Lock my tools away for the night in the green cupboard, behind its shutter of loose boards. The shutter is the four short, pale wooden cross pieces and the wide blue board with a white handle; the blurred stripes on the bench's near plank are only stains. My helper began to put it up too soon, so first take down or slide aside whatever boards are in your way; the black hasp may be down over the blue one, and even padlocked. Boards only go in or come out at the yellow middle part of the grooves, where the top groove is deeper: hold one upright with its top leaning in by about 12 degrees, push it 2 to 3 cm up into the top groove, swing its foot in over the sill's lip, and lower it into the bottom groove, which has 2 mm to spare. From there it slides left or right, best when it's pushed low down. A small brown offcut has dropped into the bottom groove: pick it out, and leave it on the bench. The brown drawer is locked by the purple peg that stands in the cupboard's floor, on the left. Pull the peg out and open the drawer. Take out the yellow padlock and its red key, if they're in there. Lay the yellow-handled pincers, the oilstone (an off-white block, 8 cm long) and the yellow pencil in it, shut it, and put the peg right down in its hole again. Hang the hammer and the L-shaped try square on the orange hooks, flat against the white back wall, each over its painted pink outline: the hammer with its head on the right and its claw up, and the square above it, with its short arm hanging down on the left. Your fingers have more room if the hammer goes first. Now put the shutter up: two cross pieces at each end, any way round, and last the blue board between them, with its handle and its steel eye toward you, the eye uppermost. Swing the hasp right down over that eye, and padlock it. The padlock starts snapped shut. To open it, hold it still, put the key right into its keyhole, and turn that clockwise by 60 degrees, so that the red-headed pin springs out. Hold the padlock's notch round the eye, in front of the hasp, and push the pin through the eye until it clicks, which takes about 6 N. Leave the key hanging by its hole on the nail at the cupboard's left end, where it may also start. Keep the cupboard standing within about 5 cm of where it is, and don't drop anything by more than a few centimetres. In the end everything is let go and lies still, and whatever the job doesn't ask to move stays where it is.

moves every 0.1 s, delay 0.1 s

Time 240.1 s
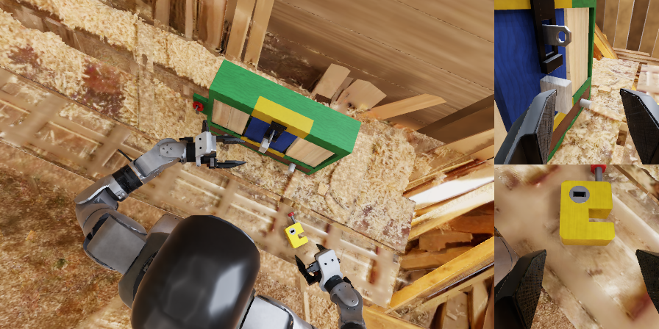C574 R574705242471571564590499543067e571636194 L524670299600503505505499400027e445667267

R488519512495500504500 L485494515500499500473
R490517509496500503500 L484493515500498500487
R492514506 L484494516
R495509502 L484493516
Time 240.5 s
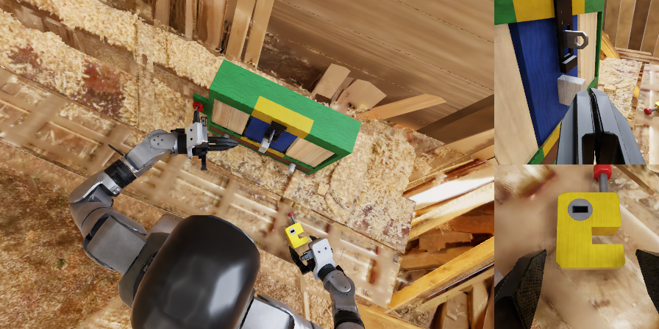C574 R570710246468572562590504542067e571640196 L518667303600503506506499400000e443665268

R497505501 L484494516
R498503500499499500460 L484493517500498499500
R498502500500499500460 L484492517
R497502500500499500460 L484491517
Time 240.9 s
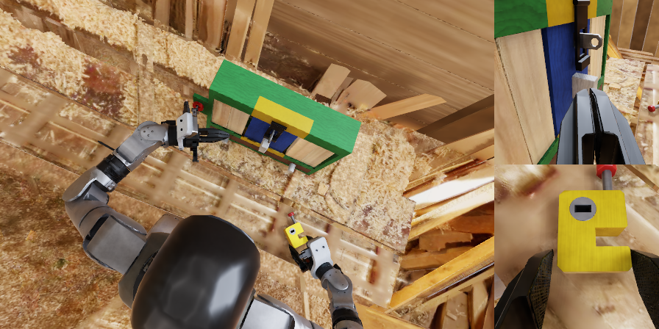C574 R570710246468573561591504542050e571641196 L513666308600503507507498400000e441663269

R497502501500499501460 L484491517501498500500
R497487500500499501460 L484491517
R498473500500499500460 L484491517501497499500
R498468506506497496490 L489493513
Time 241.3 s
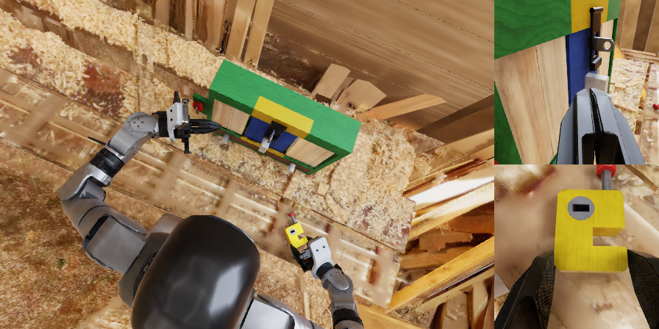C574 R571708244468575558590504543050e572639196 L508664313600503508508499400000e440661270

R498471518513495492490 L494496508
R499482523518493489490 L498497505
R501488522519492486490 L498498504
R502494521520492485490 L499498504
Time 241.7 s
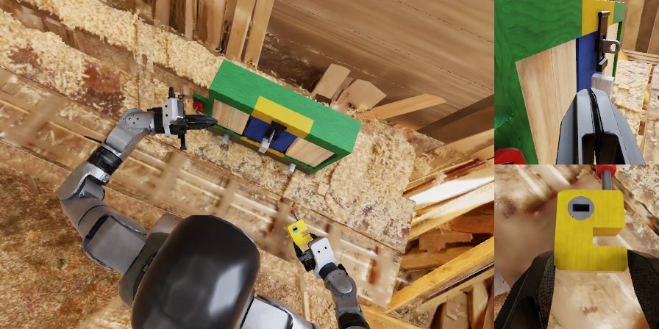C574 R570702250471568568587488548050e572636195 L507663314600502509509499400000e440661271

R503496519519492485490 L499498503
R503497519519492485490 L499498502
R504496520519491485490 L499499501
R503494521520491484490
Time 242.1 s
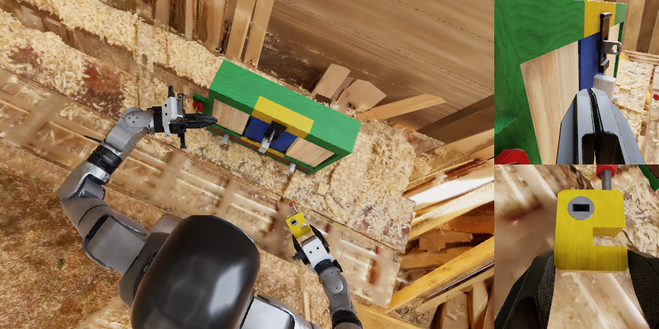C574 R570704255476558578578464551050e570643196 L506663315600502510510499400000e440661271

R504494520519492484490
R502493520519492484490e492524508
R500492521519492485490e492524511
R499488522519492485490
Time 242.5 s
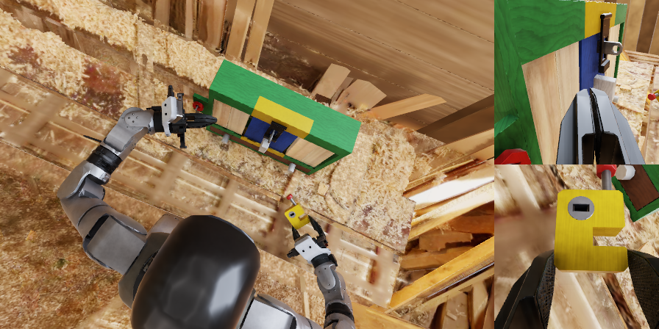C574 R570704262477545586565441548050e568651199 L506663315600502510510499400000e440661271

R498487521518492484490
R494484522519492485490
R491483523519492485490
R487479525519491485490
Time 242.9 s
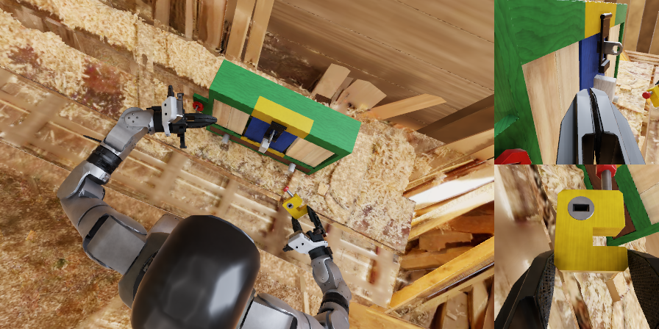C574 R569702268475532591548422540050e567655203 L506663315600502510510499400000e440661271

R484476528518492485490
R480471530518492486490
R477467532518493487490
R481470526515495490490
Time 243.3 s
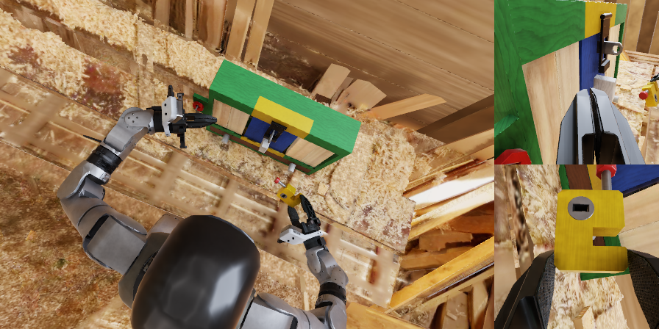C574 R563697276470522593529409530050e567656205 L506663315600502510510499400000e440661271

R480468525514496492490
R478466525513496492490
R474463527513496492490
R481471520510497495490
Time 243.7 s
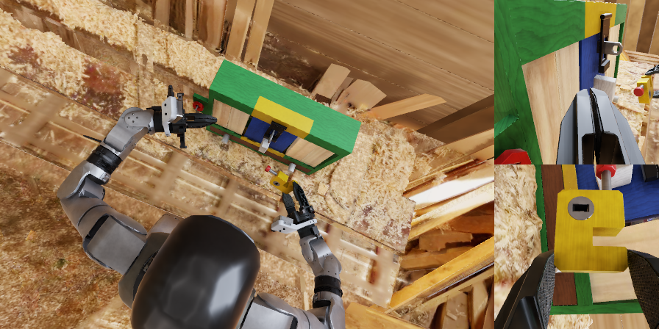C574 R556689284467514593517404521050e567657205 L506663315600502510510500400000e440661271

R482470519509498495490
R480468521510497494490e496507504
R475462524512496493490e495509507
R481468519511497494490
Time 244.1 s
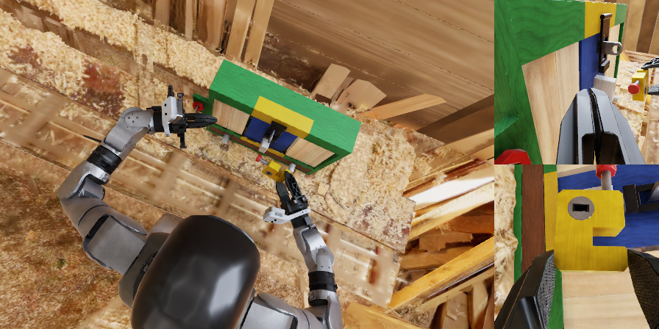C574 R549683290465510593510402514050e566658206 L506663315600501510510500400000e440661271

R486471516509498494490
R487473515509498496490
R486472514509497497490
R488475512508498497490
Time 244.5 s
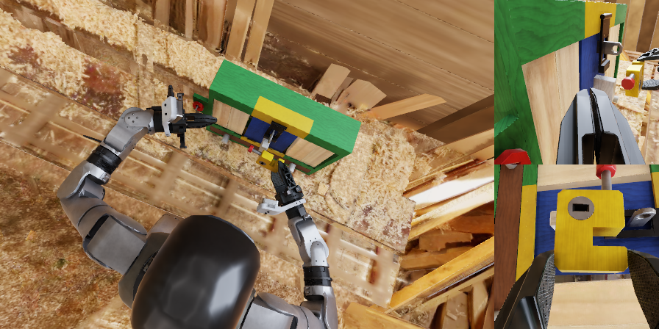C574 R545677294464507593503400509050e565660208 L506663315600502510510499400000e440661271

R489478510507498498490
R490480508506498498490
R491481507506498499490
R491483506506498499490
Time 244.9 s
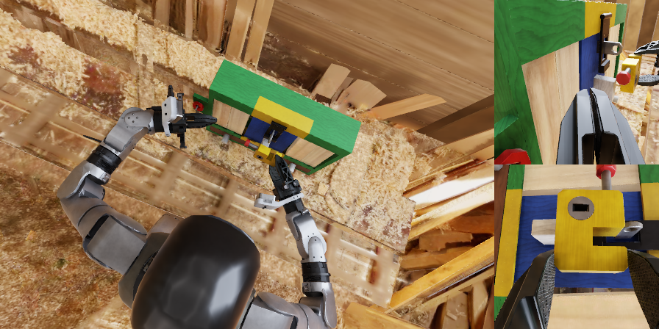C574 R543675297463506593500400507050e565660210 L506663315600502510510499400000e440661271

R492483506506498500490
R492484505506498500490
R492483505505498500490
R492483505505498500490
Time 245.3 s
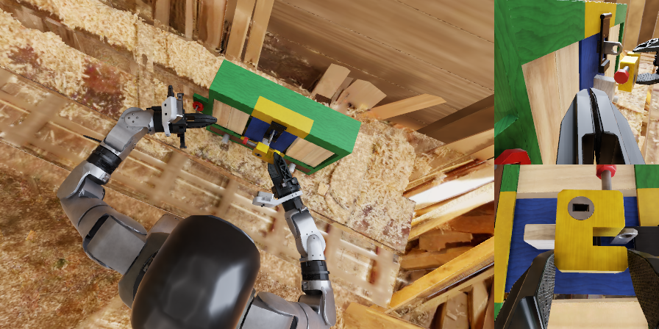C574 R542673298462505592499400505050e565661211 L506663315600502510510499400000e440661271

R493484504505498500490
R495486503505499501490
R495487503505499501490
R495487502505499501490
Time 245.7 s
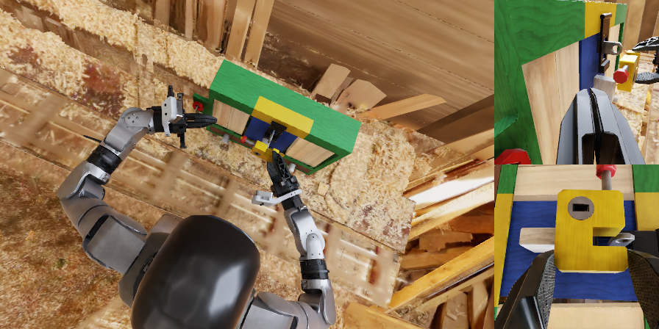C574 R541673298462505592498400505050e565661211 L506663315600502510510499400000e440661271

R495487502505498501490
R497489501504499501490
R499492501
R500495501
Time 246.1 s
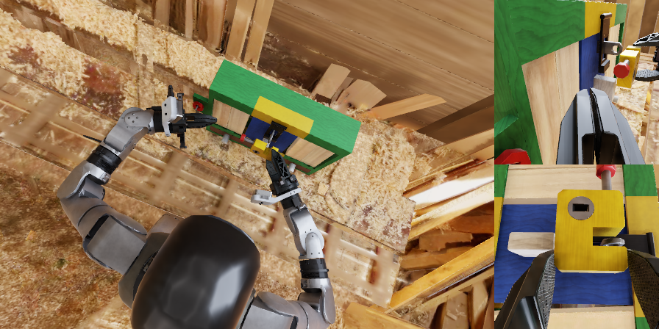C574 R540670299461502592498400501050e565661212 L506663315600502510510499400000e440661271

R500498501
hold
hold
hold
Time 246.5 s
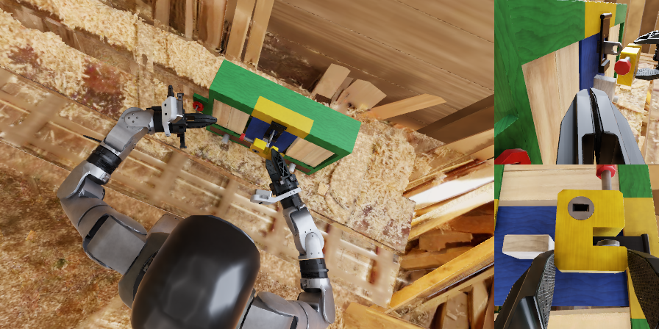C574 R540670299461501592499400501050e565661212 L506663315600502510510499400000e440661271

hold
R501498502500498498490 L505500500
R501496505500497496490 L511500499
R501498504500497497490 L515500499
R502503501 L518501497
R503505503 L518502497
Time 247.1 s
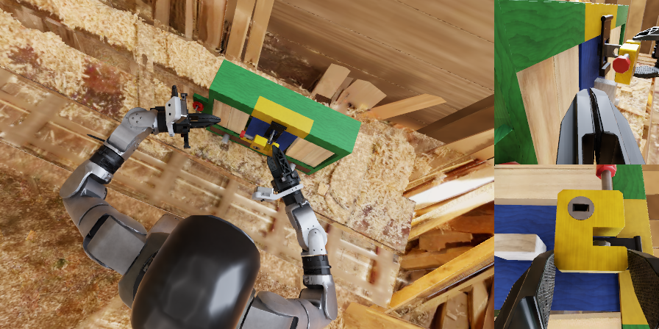C574 R540668300459501591496400499050e566660214 L510662315599501510510499401000e442661272

R504503506 L518502496
R504503505 L512502497
R502503504 L511501497499501501500
R502502505 L511501498
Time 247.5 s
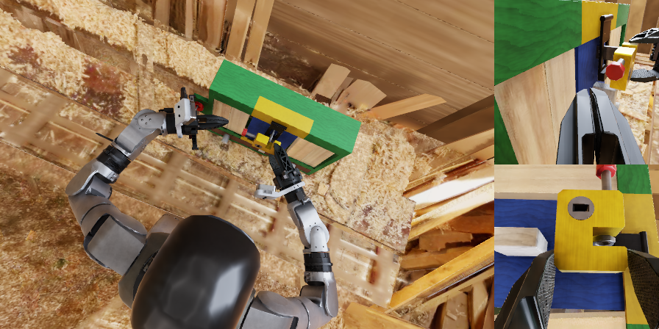C574 R541668302459501591496400499050e566660216 L514663314599502510510499401000e444662273

R502501506 L513500497
R502503504 L510501498
R501503502 L508501497
R501502503 L508500498
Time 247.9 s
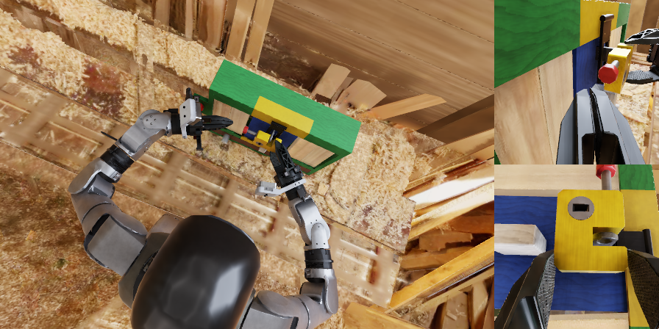C574 R542668304459501591496400500050e566659217 L516663314599502510510498400000e445662273

R501501504 L509500498
R502501504 L509500498
R502502503 L509500497
R501502502 L508500498
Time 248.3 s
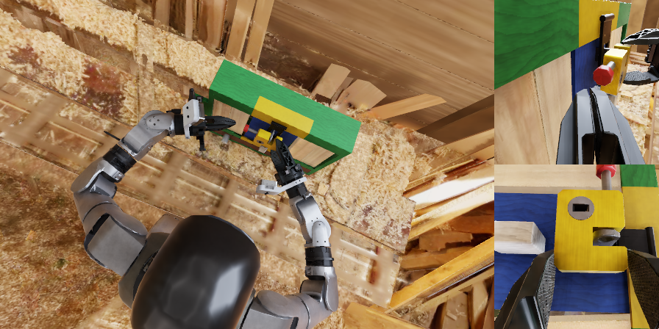C574 R543668305459501591496400500050e566659218 L518663314599502510510498401000e446663274

R500502501 L506500498
L504500498
L503500498
L503500499
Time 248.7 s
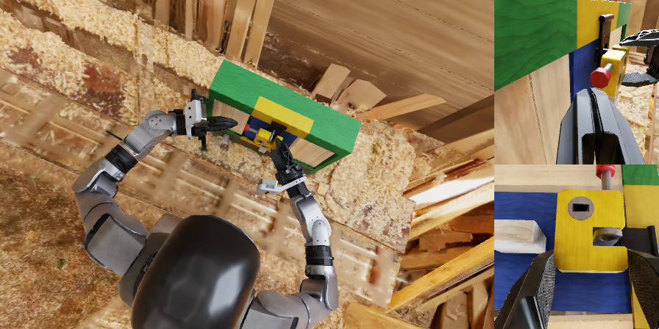C574 R543668305459501591496400500050e566659219 L519663314599502510510498400000e446663274

L503500498
L503500499
hold
hold
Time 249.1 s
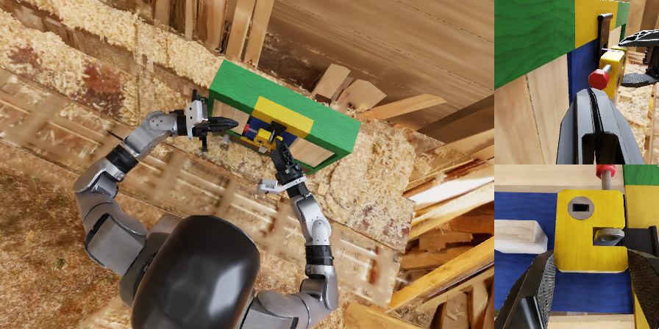C574 R543669305458502591496400500050e566659219 L520663313600502509509499400000e446663274

hold
hold
R500499500500501500490 L504500499
R499499499 L509500497
L511500496
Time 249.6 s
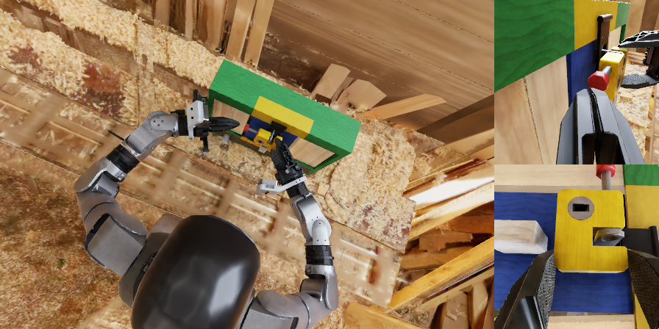C574 R542668305459501591496400500050e566659219 L521663313600502510510498400000e447663274

L510500495
L509500495
L509500495
L510499494
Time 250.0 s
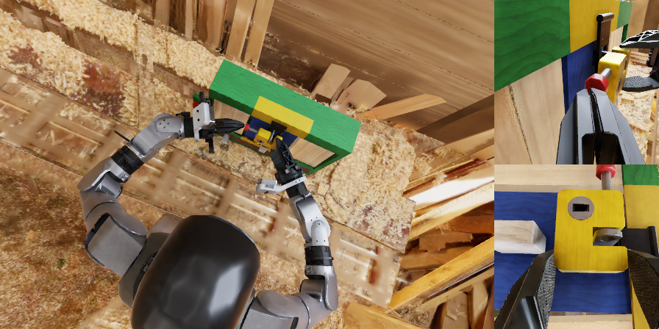C574 R543668305459502591496400500050e566659219 L524663312599503511511498401000e448664274

L510499494
L510499493
L510499493
R498500500 L511499492
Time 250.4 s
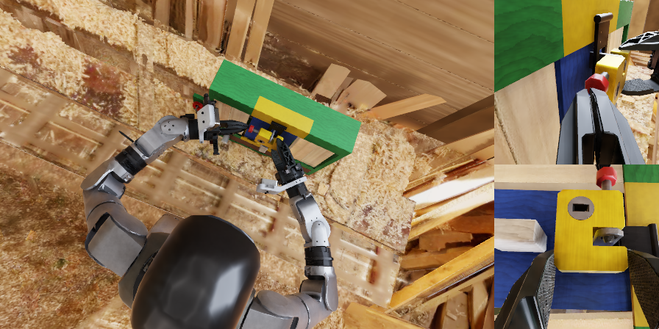C574 R543668305460502592496400500050e566659218 L526663312599503511512498401000e450664275

R498500500 L512498492
R498500500 L508499493
R498500500 L505498494
L502498496
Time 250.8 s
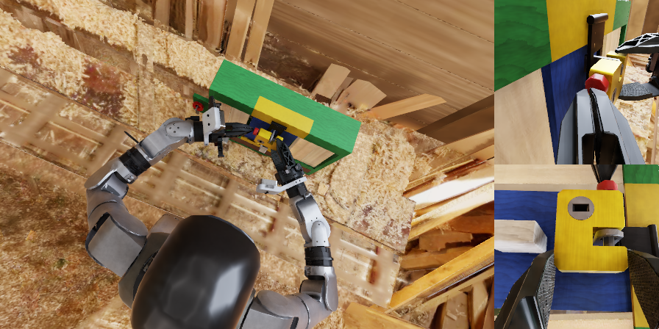C574 R543668305460502591496400500050e566659218 L529663310599503511511498401000e451665275

L502499497
L502499497
L502499497
L493498500
L485498502
L480498504
R502500501 L485498505
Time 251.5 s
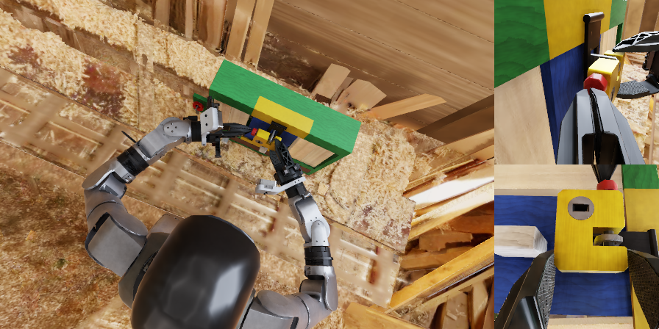C574 R542668305458502591496400500050e566660218 L527663310600503508508499400000e450664275

R503500501 L486499507
R503500500 L486500507
R503500500 L485500507
R502500500 L487500507
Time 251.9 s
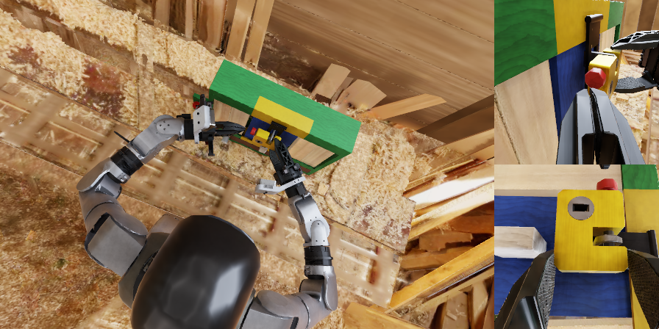C574 R542668305458502591496400500050e566660219 L522663311600503508508499400000e447664274

L489500507
L490500506
L490500506
L489501506
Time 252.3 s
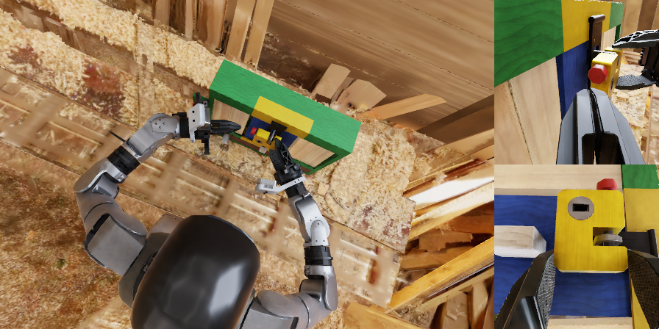C574 R542668305459502591496400500050e566660219 L520663311600502508508499400000e446663274

L490500506
L492501506
L494500505
L495501505
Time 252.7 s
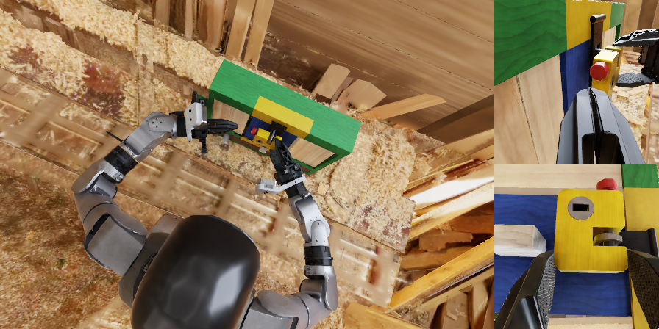C574 R542668305459502591496400500050e566660219 L519663312600502508508499400000e446663273

L495500504
L495500504
L496500503
L498500502
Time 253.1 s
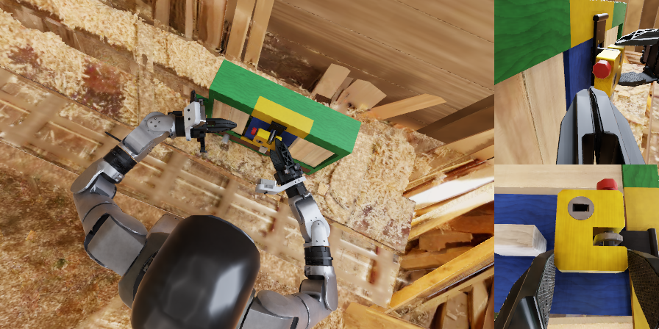C574 R542668305459502591496400500050e566660218 L518663312600502509509499400000e445663273

L499500502
hold
hold
hold
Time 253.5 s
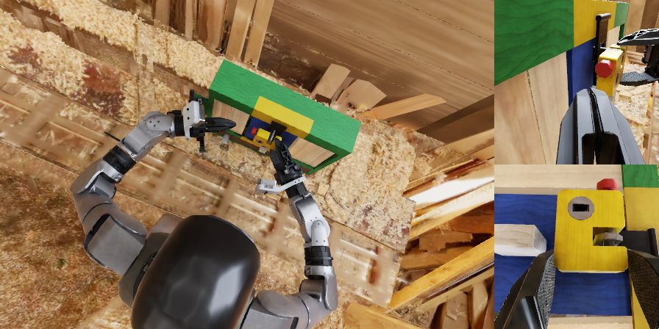C574 R542668305459502591496400500050e566660218 L518663313600502509509498400000e444662273

hold
R500501500 L491500499501500500530
R500502500 L483500498501500500530
R500502500500501500523 L478499492501500500540
R500502500500501500523 L479497486501500499535
R506502490499501500519 L483496481501501499523
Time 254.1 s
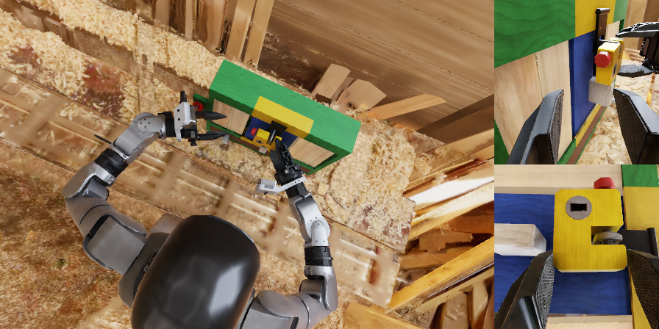C574 R542668305460500592496400499067e566659217 L511664311599504511511498401051e440661270

R509504482 L487495482501501499509
R511503478 L491495484
R505501487 L495496490
R504501489 L498496495
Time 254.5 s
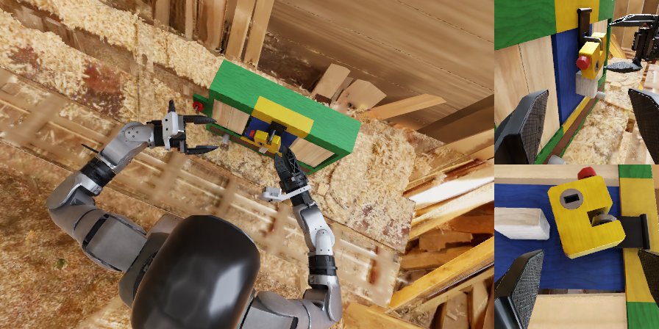C574 R546668299461501592496400500070e567658213 L507663305599503510510499400060e436660265

R505502489 L500498498
R506503488
R505503490
R504503492
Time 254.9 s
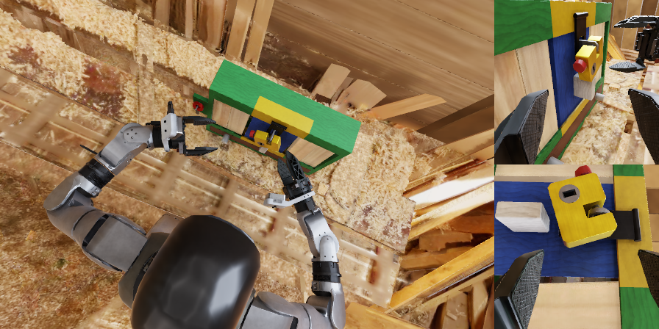C574 R548667296460501592496400499070e568657210 L507663305600503509510499400060e435660265

R503504493
R503504494
R503505494
R504505494
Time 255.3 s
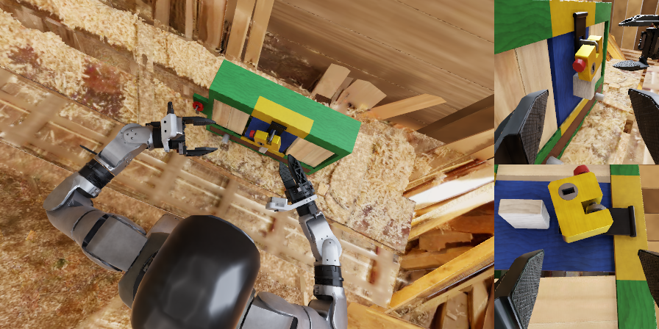C574 R549667294460500592496400499070e568656208 L507663305600503510510499400060e435660265

R503505494
R502504496
R501504497
R500504498
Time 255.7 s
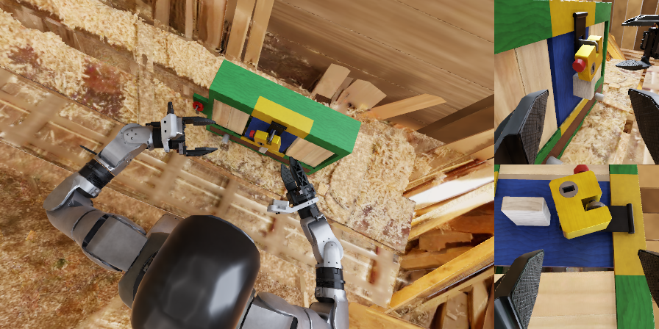C574 R549667293460500592496400498070e568655207 L507663305600503510510499400060e435660264

R501505498
R501506499
R501506499
R501506499
R501505499
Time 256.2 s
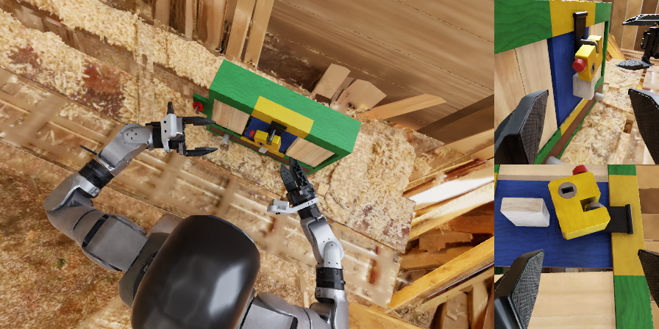C574 R549667293460500592496400499070e568655207 L507663305600503510510499400060e435660264

R501503499
hold
hold
hold
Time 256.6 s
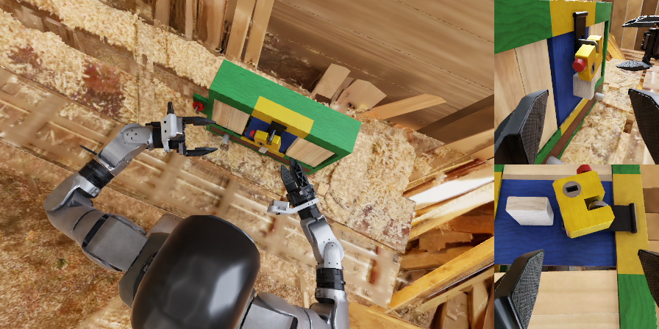C574 R550668293460501592496400500070e568655207 L507663305600503510510499400060e435660264

hold
hold
hold
hold
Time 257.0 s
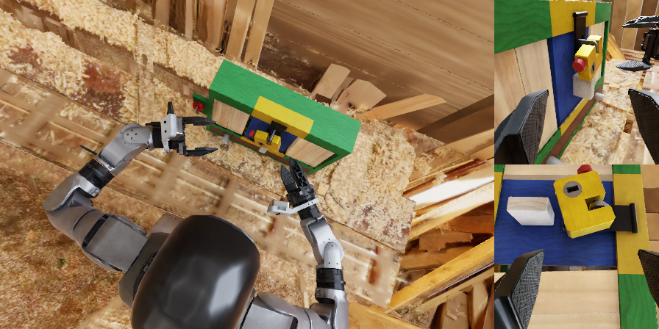C574 R550668293460502592496400500070e568655207 L507663305600503510510499400060e435660264

hold
hold
hold
hold
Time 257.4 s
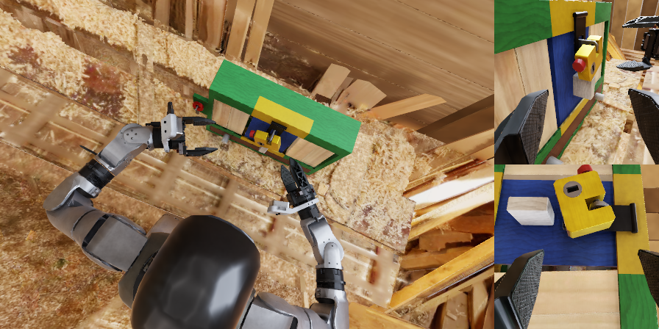C574 R550668293460502592496400500070e568655207 L507663305600503510510499400060e435660264

hold
hold
hold
hold
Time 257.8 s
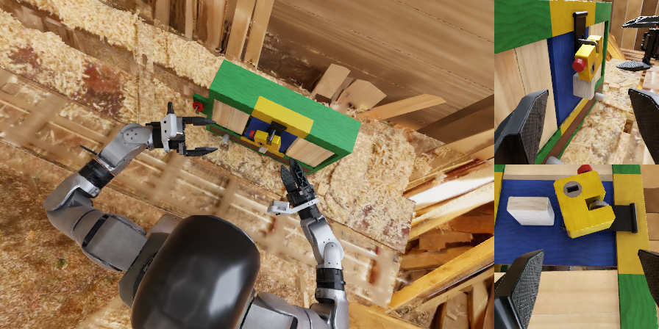C574 R550668293460502592496400500070e568655207 L507663305600503510510499400060e435660264

done
